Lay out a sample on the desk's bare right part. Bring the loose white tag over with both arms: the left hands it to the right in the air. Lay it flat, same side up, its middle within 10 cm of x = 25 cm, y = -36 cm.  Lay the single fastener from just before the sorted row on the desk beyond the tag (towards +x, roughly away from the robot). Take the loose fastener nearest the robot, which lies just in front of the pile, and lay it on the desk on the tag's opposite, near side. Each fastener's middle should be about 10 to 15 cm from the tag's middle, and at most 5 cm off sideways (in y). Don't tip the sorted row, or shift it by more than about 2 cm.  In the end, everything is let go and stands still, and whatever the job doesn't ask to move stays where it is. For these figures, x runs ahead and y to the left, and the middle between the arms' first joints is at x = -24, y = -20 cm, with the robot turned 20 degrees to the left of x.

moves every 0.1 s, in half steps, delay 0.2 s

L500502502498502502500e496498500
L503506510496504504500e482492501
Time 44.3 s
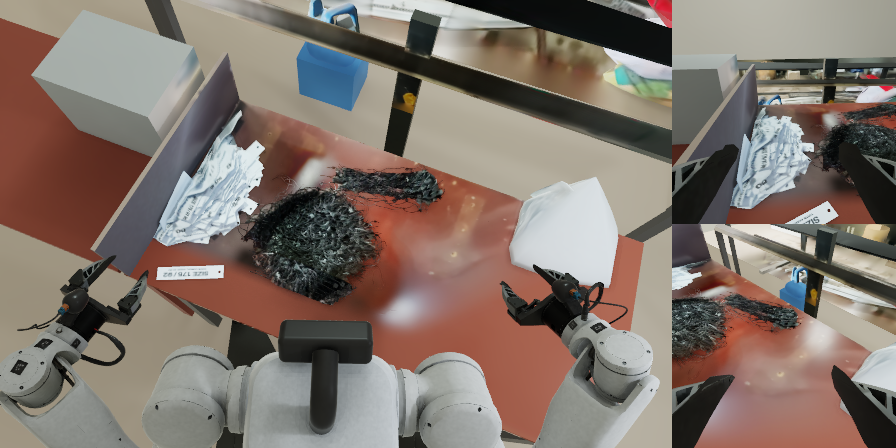C568 R597739317470559575593500537082e580740210 L397737324539528588592500460083e424747215

L505512520493510510500e462484502
L510520527487516515500e442474505
L512530535483520521500e426466510
L516538541479524525500e417456517
L520548541476528530500e407444526
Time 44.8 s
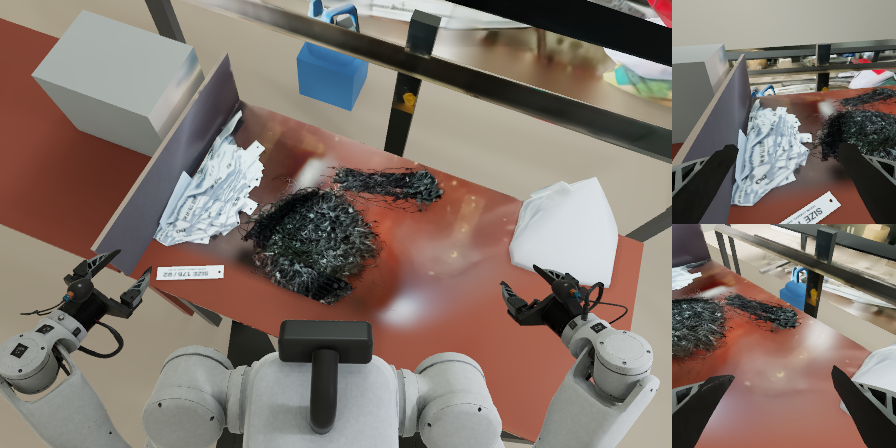C568 R597739317470559575593500537082e580740210 L399740328543537583588504453083e416743216

L522556541474532534500e404434534
L524566537472534536500e405424546
L522576531470534538500e407418556
L519584521468536540500e416412567
L515588513468538542500e425410579
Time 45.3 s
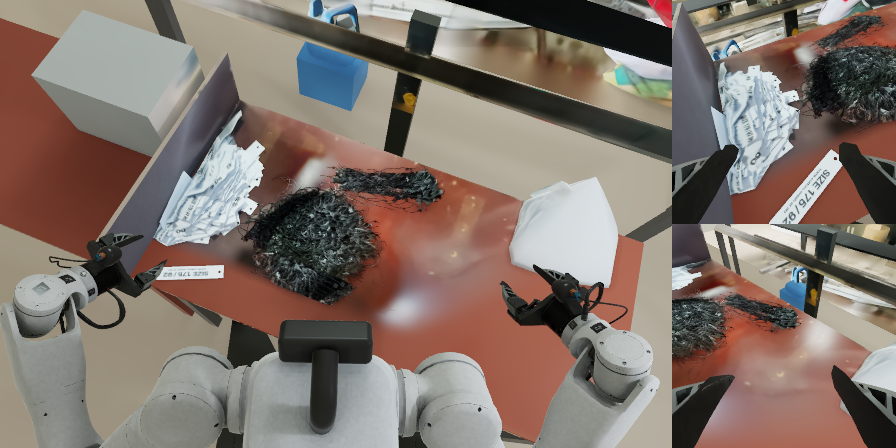C568 R597739317470559575593500537082e580740210 L403753338547565560571514431083e394728225

L508588506469540544500e435410588
L502586498469540544500e450412595
L494580492471538544500e464416598
L487574489474536542500e476424596
L483566487476536537500e488434593
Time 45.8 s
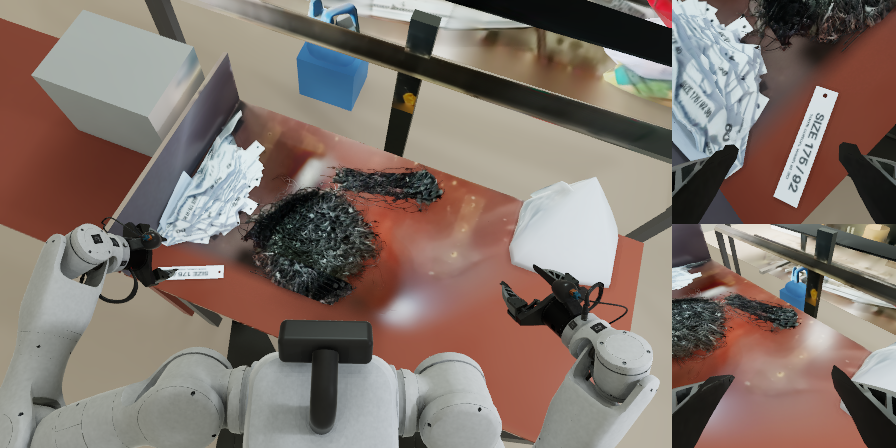C568 R597739317470559575593500537082e580740210 L405775340531591526539513409083e378707244

L479558487478532533500e497444586
L477546489482528531500e503454576
L481538489485524525500e506466562
L485526491489518517500e507474546
L488508503497510510500e506482528
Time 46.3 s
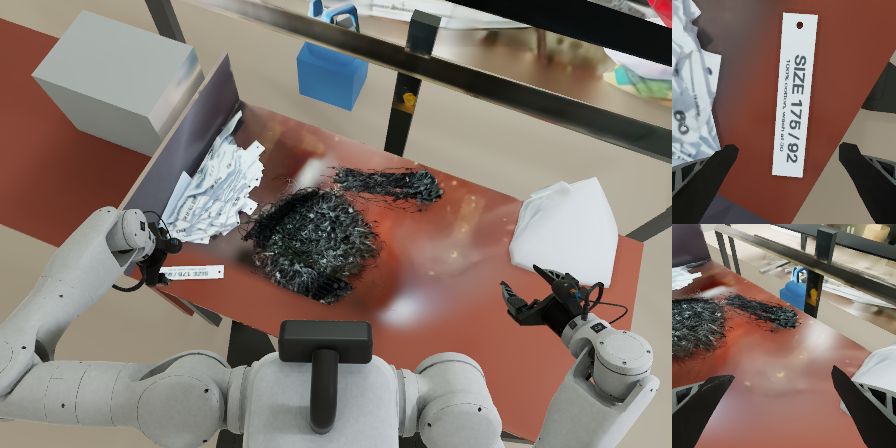C568 R597739317470559575593500537082e580740210 L401789337506600504510503401083e376693264

L494500506500504506500e503492512
L498498504
hold
hold
hold
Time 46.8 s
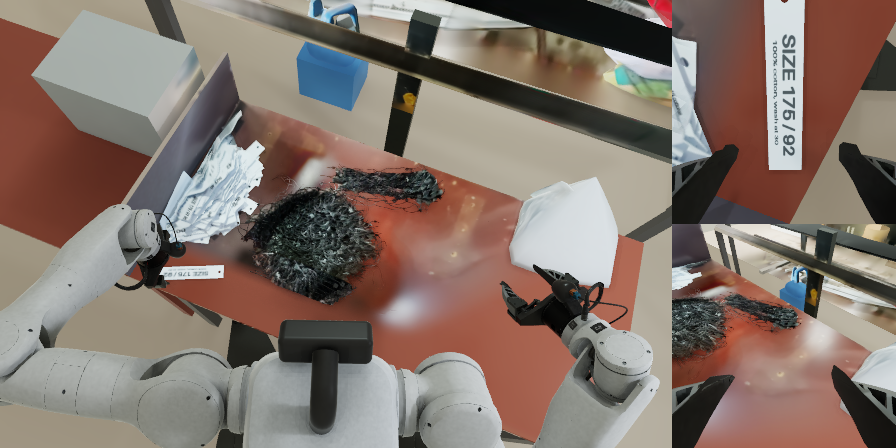C568 R597739317470559575593500537082e580740210 L399791337500600500504500400083e377690269

L500508500500500500488
L498516500500500500488
L496520496498500500493
L496514496
L498512496500500500485
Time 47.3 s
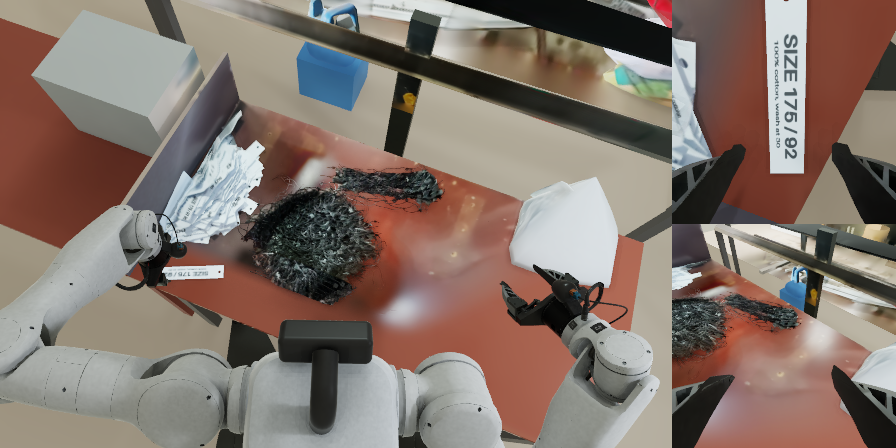C568 R597739317470559575593500537082e580740210 L399793337500600501504501400071e377689270

L498512498500500500485
L498516496500500500491
L498514496
L498514496
L498512498
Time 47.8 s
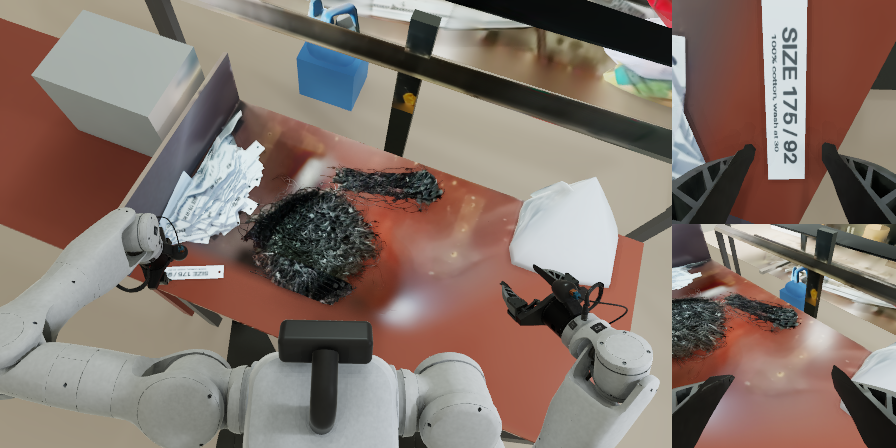C568 R597739317470559575593500537082e580740210 L398796337500600501503501400056e377689272

L498510498
L498510498
L498510498
L498510496498500500494
L498510496498500500494
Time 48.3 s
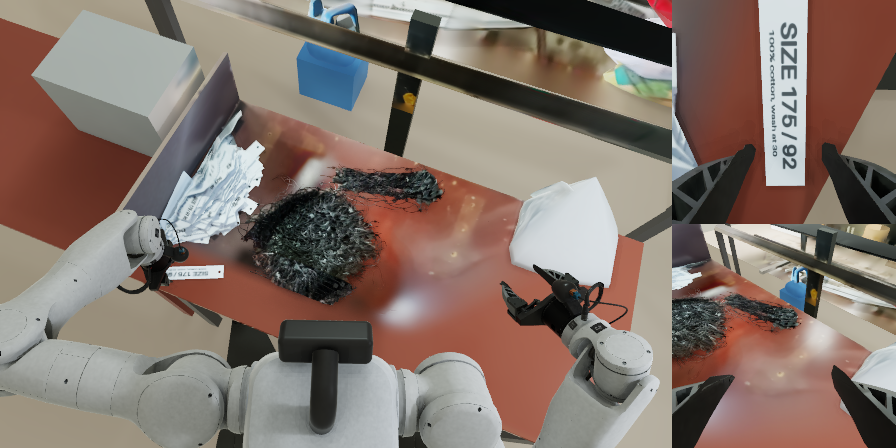C568 R597739317470559575593500537082e580740210 L398798337500600501503501400056e378689273

L498510498
L498510498
L498510498
L498510498
L498510498
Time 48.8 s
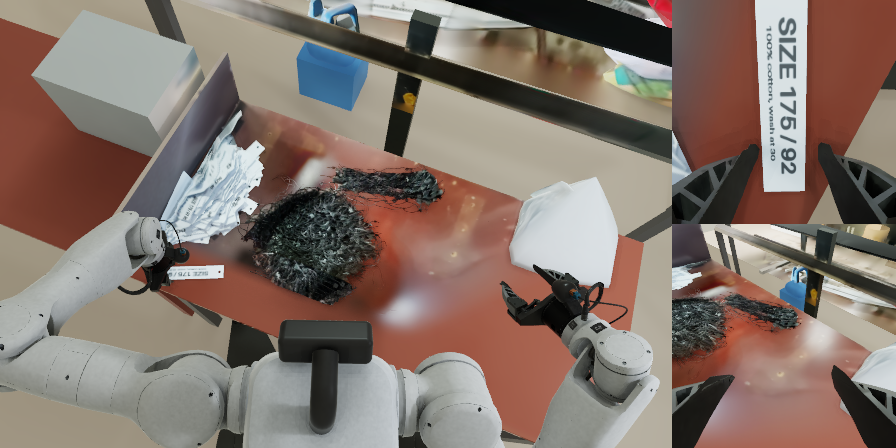C568 R597739317470559575593500537082e580740210 L398800336500600500503500400051e378689275

L498508498
L498504498
L498504498
L498504496
L498504496
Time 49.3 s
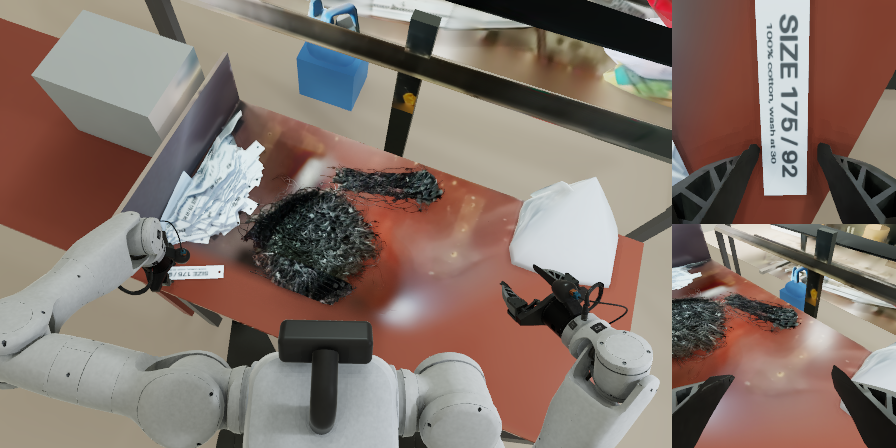C568 R597739317470559575593500537082e580740210 L398801337500600500503500400050e378689276

L498504496
L498504496
L498504496
L498504496
L498504496
L498504496
L498504496
L498504496
L498504496
L498504496500498498477
L498504496500498498477
L498504496500498500486
L496504496500500500495
L498504496500500500495
L498504496500500500495
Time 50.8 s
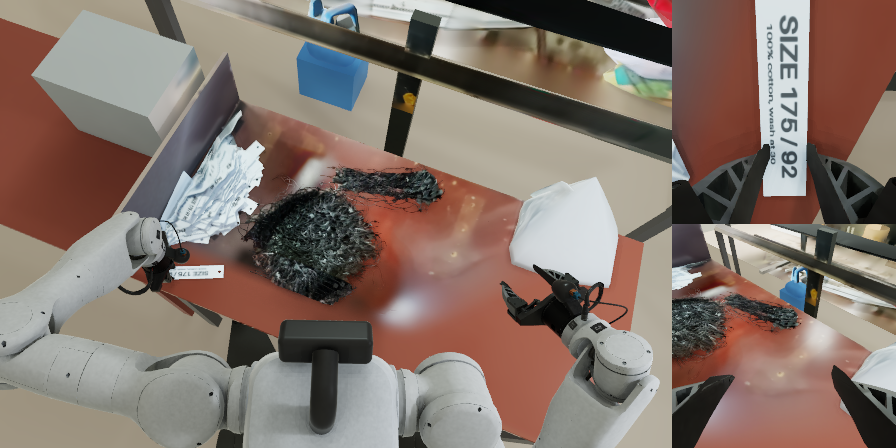C568 R597739317470559575593500537082e580740210 L398801337500600500503500400032e378689275

L498496496500498500505
L496488496
L498476498
L500470504
L502468506
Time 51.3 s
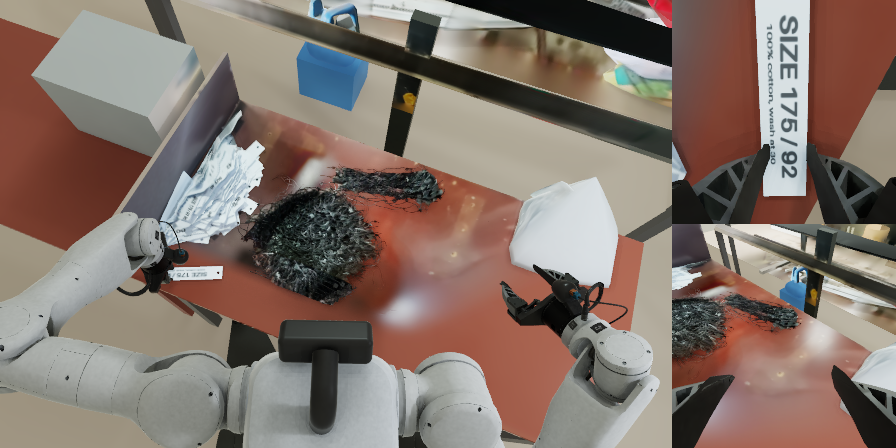C568 R597739317470559575593500537082e580740210 L397800336500600500504500400032e378689274

L502466506
L502476506
L502488506
L502496504
L502496502
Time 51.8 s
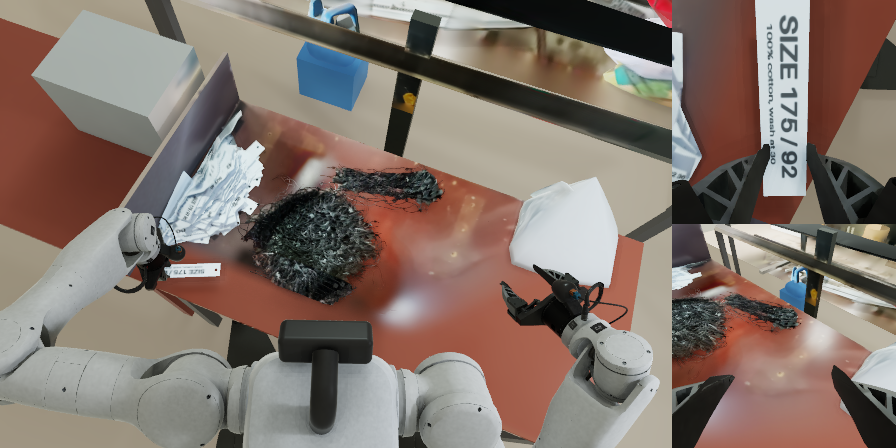C568 R597739317470559575593500537082e580740210 L397794336500600500504500400032e377690270

L502498502
L500498502
L500498502
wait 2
L502496506e502496508
L509488519500502502500e505488522
L520476541502506504500e510476541
L536466560504508506500e520466561
L552458573504510506500e529458576
L575452582504514506500e541454590
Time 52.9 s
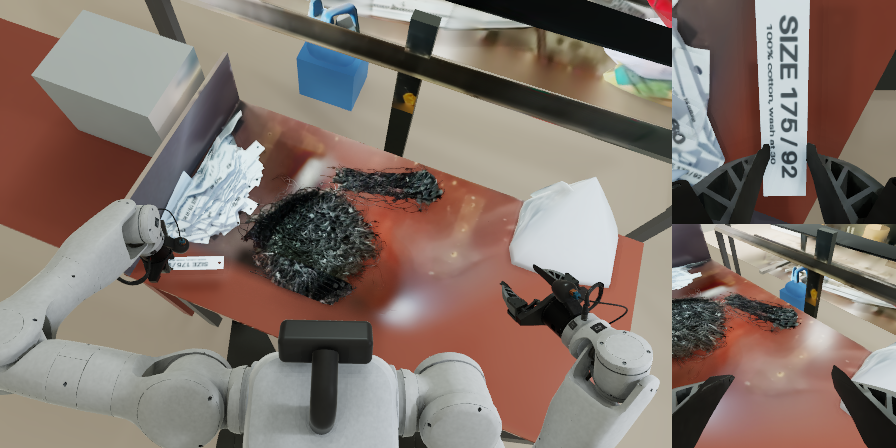C568 R597739317470559575593500537082e580740210 L401790341499600501502501400032e379687275

L599450586504516506500e556452597
L623452583504518504500e570452602
L647456571504520504500e584454601
L664462556502522502500e598458596
L681470537500522500500e610464590
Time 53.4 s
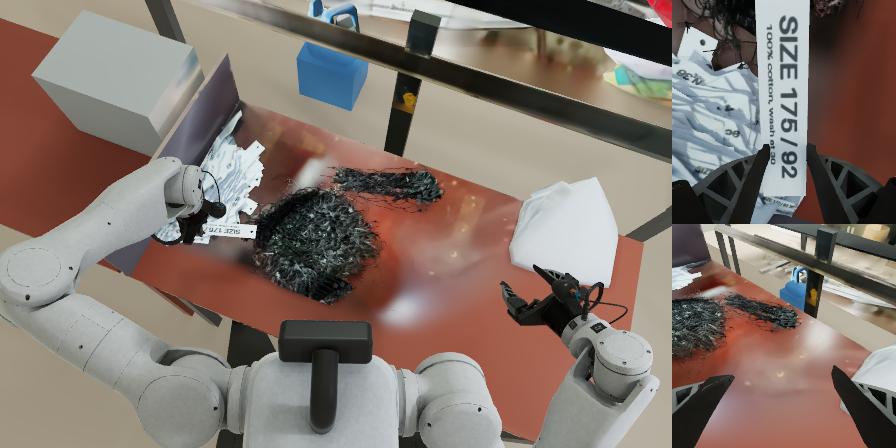C568 R597739317470559575593500537082e580740210 L425778361497600505492505400032e391676297

L685478517500522500500e615472579
L688486493498524500500e618480569
L679494473494522500500e617486555
L664502460494520500500e613492543
L643506453494518498500e600496532
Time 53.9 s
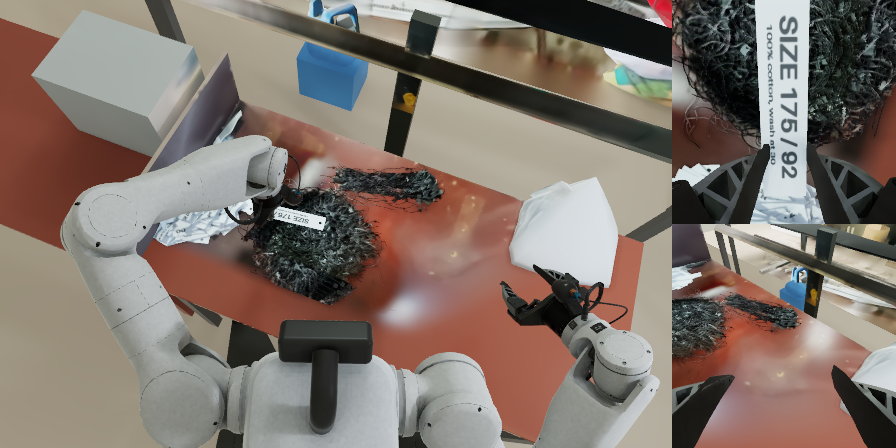C568 R597739317470559575593500537082e580740210 L469771366499600505475505403032e417668316

L617506451494514498500e581500521
L584506461496510500500e563502514
L550506473498506500500e539502508
L521504489e518502503
L506502498
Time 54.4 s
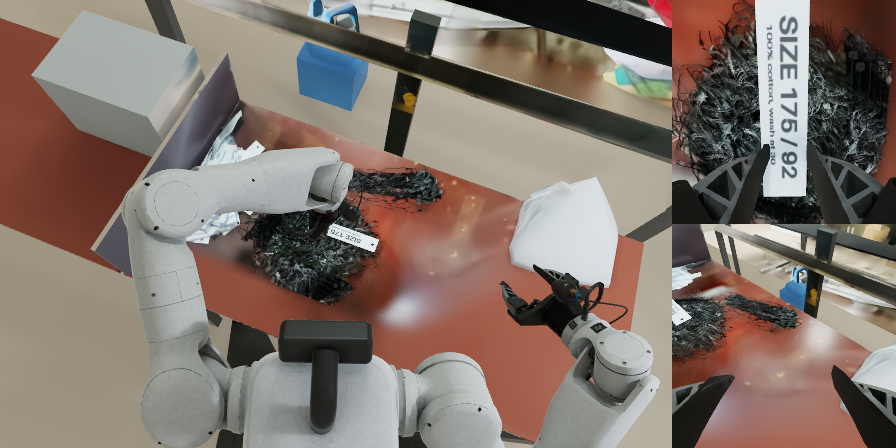C568 R597739317470559575593500537082e580740210 L498772356500600501464501407033e437667323

hold
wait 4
R496500504e502500502
R487500515502496502500e507504510
R472500530504490504500e513508519
R458498543506484504500e520510529
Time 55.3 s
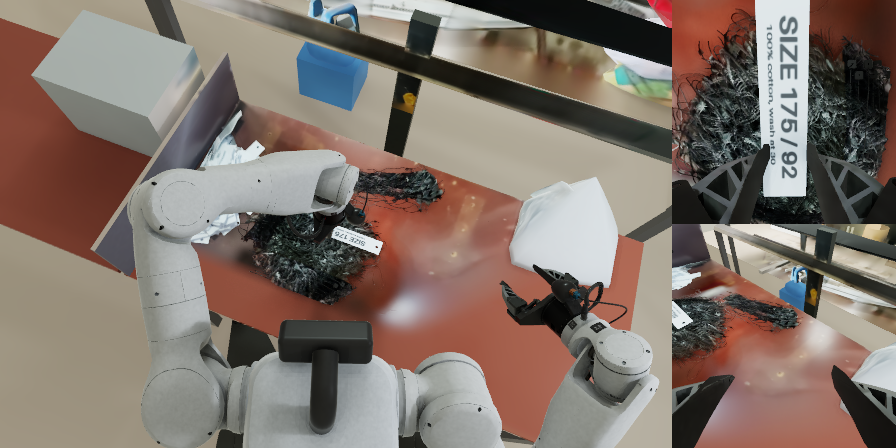C568 R596739318469559575593501537082e580740211 L500772355500600500463500407033e439667323

R445498553508480506500e526510538
R432496562508476506500e531512546
R418496567508472506500e533510554
R406492568508470506500e538508562
R398494564506468504500e538504566
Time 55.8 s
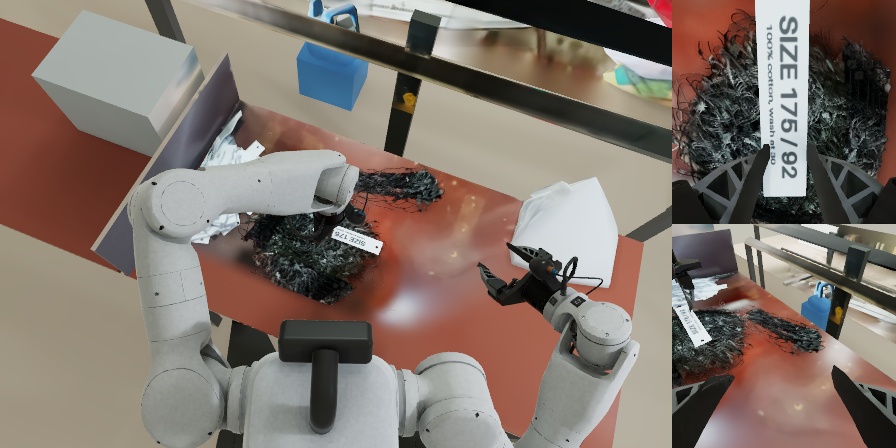C568 R583739330455553572585502552082e585742219 L500772355500600500463500407033e439667323

R391496559504466502500e540500570
R387500551504466500500e538494570
R386504543504468498500e538488570
R388510531500468494500e538482568
R395518520498470492500e538474568
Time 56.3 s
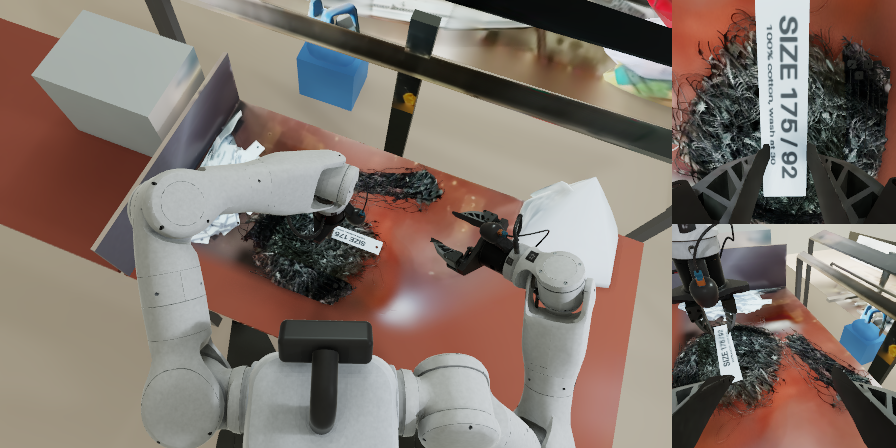C568 R557738345436549559568500574082e595742236 L500772355500600500463500407033e439667323

R407526514495472490500e536470564
R418538505495474488500e534466558
R434544500493478484500e531460552
R447550493491482483500e529458546
R463552490491486483500e526456538
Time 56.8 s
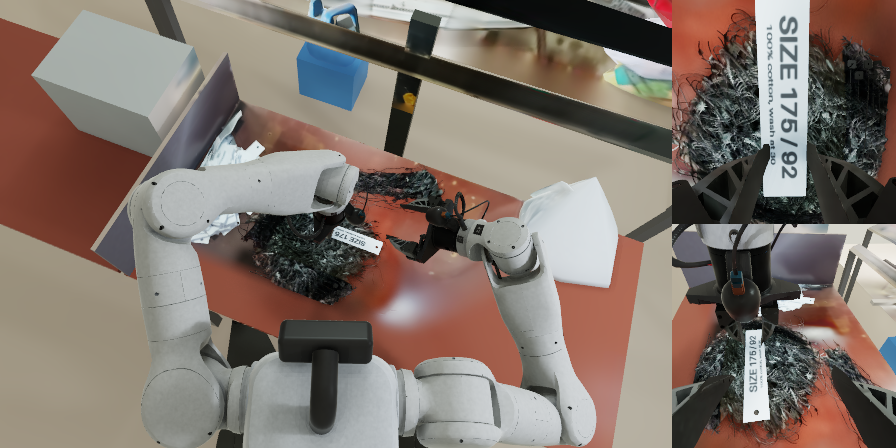C568 R533745348428556541548498588082e604735251 L500772355500600500463500407033e439667323

R477556487491488485500e524458531
R491556488491492485500e519458523
R501552488491496485500e517462519
R507546488493496484500e515466515
R511542489493498486500e513470511
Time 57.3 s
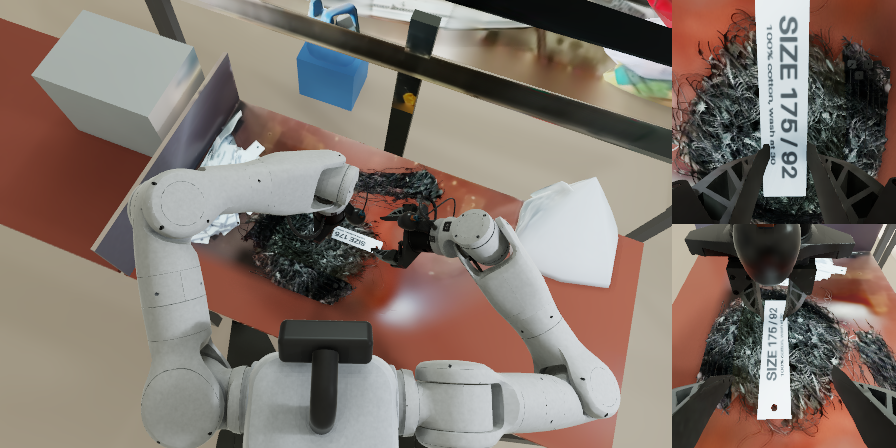C568 R526758346433569528538499592082e610725259 L500772355500600500463500407033e439667323

R514534493495500490500e510474507
R512524495498500492500e506482504
R508514498e504490502
R504504500e502496502
hold
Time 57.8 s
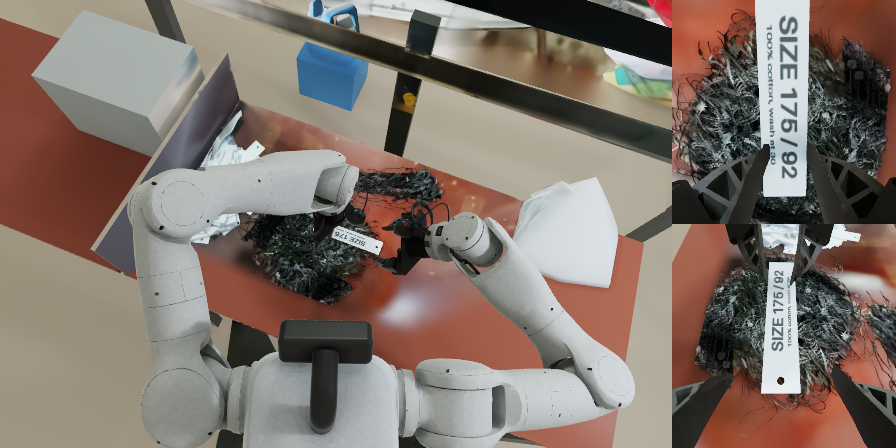C568 R528767343440576524537500593082e612719261 L500772355500600500463500407033e439667323

hold
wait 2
R498506502498500500483
R496510500498500500483
R494512500500500500490
R494510502
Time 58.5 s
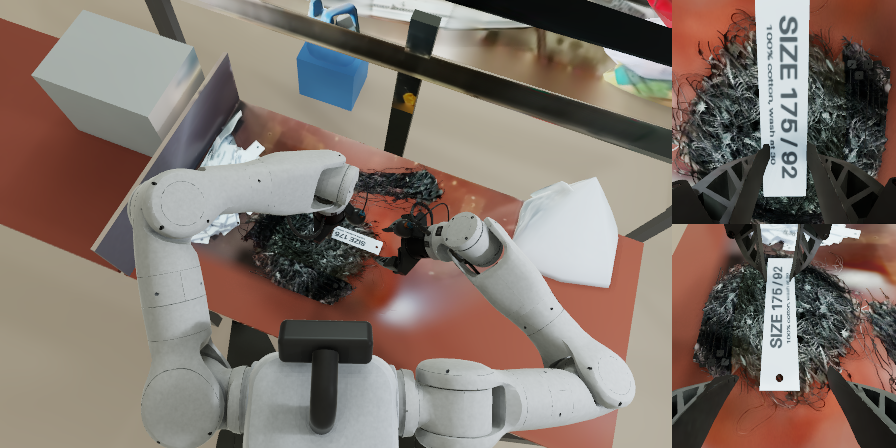C568 R528768343440577524537500593071e612719262 L500772355500600500463500407033e439667323

R494510500
R496508500500500500486
R496506502500500500486
R494508502500500500492
R494506502
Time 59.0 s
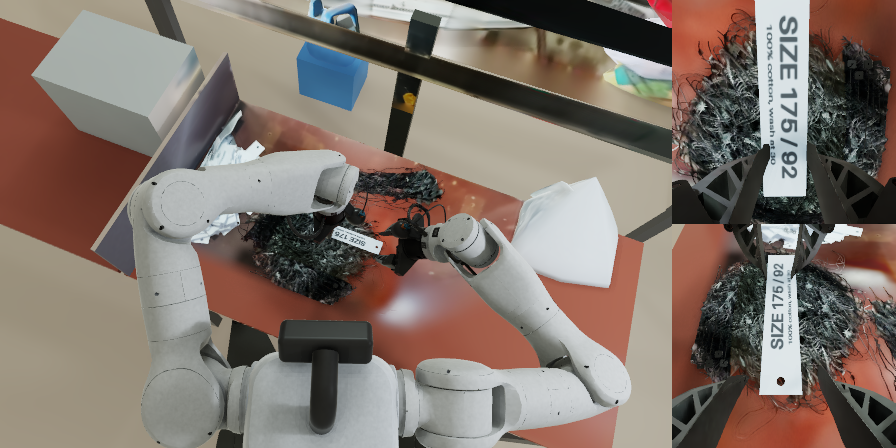C568 R527770344440576524537500593056e612720262 L500772355500600500463500407033e439667323

R496506504e500494508
R498504504e502492508
R500504502
R498504502
R496504502
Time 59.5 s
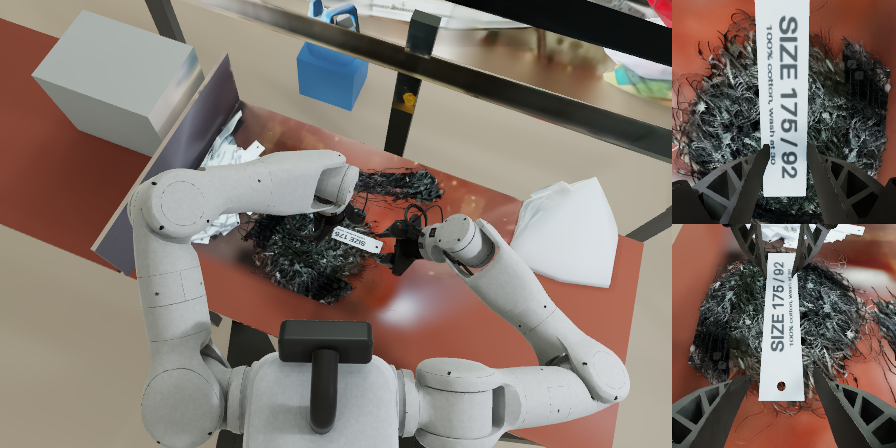C568 R526771344440577524537500593053e612720263 L500772355500600500463500407033e439667323

R496502504
R498504504500500500491
R498504502500500500491
R496504502500500500495
R496504502
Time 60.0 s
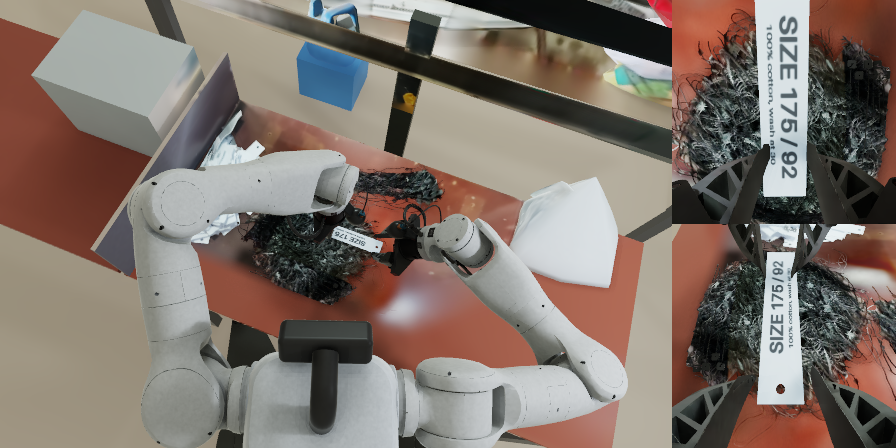C568 R526772344440576524537500593047e611721264 L500772355500600500463500407033e439667323

R496506502
R498504502
R498502502500500500482e502492506
R500500502500500500482e502490506
R502500502500500498490
